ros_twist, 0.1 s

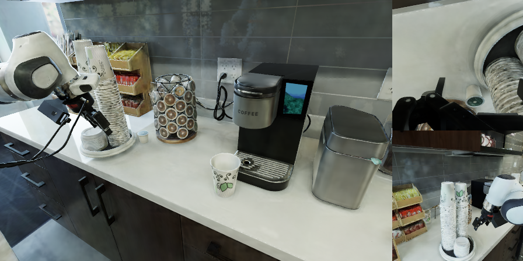R 500 130 140, 35 1 -94, 6 100 3, 88. Camera 178 -533 478, 70 53 -47, 59 -81 -3

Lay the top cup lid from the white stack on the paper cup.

twist: {linear: {x: -0.019, y: 0.085, z: 0.003}, angular: {x: 0.01, y: 0.00, z: 0.05}}
gripper: {position: 0.088}
